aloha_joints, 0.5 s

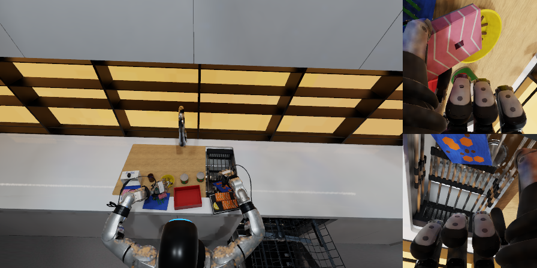R joints -60 -63 41 13 -14 3 46, 391 -183 117, -4 17 -99, -98 -17 1, 53, tips -10 -63 143, -9 -130 145, 3 -82 91, 19 -84 92, 32 -91 84. L joints -54 73 -38 7 49 -51 -16, 344 172 82, 24 19 -95, 53 -85 -4, 43, tips -5 75 140, -5 132 141, 6 89 85, 19 95 84, 32 100 78. Camera -66 -42 963, 71 -1 -71, 1 -100 3
[-0.936, 1.276, -0.666, 0.128, 0.858, -0.884, -0.281, 0.52, -0.005, 0.075, 0.140, -0.005, 0.132, 0.141, 0.006, 0.089, 0.085, 0.019, 0.095, 0.084, 0.032, 0.100, 0.078, -1.040, -1.101, 0.718, 0.221, -0.250, 0.059, 0.804, 0.66, -0.010, -0.063, 0.143, -0.009, -0.130, 0.145, 0.003, -0.082, 0.091, 0.019, -0.084, 0.092, 0.032, -0.091, 0.084]

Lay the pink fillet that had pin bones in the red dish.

[-1.175, 1.014, -0.763, 0.368, 1.191, -1.210, 0.104, 0.35, -0.006, 0.074, 0.140, -0.005, 0.132, 0.142, 0.006, 0.089, 0.085, 0.019, 0.095, 0.084, 0.032, 0.100, 0.078, -1.040, -1.101, 0.718, 0.221, -0.250, 0.059, 0.804, 0.68, -0.010, -0.063, 0.143, -0.009, -0.129, 0.145, 0.003, -0.082, 0.091, 0.019, -0.084, 0.092, 0.032, -0.091, 0.085]
